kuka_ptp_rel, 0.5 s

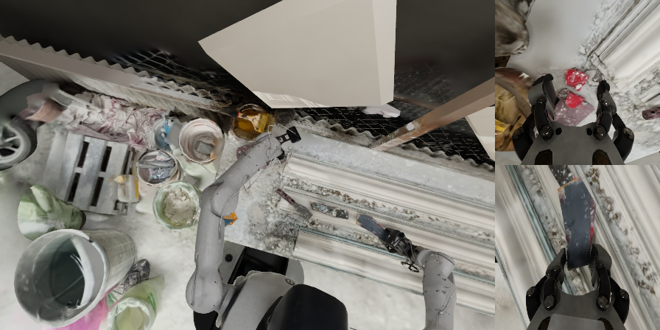R joints 16 -24 -44 -66 -52 -57 -26, 436 -382 64, 19 67 -71, 96 -28 -1, 44. L joints -7 -70 35 -45 -18 -19 -42, 611 201 51, 26 -21 -94, -64 -77 -1, 75. Camera 287 221 1438, 14 6 -99, 41 -91 0

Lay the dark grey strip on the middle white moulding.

R: PTP_REL {A1 -3.00, A2 -6.22, A3 -1.71, A4 5.59, A5 3.38, A6 0.63, A7 0.92}
R: GRIP(0.0)
L: GRIP(75.9)
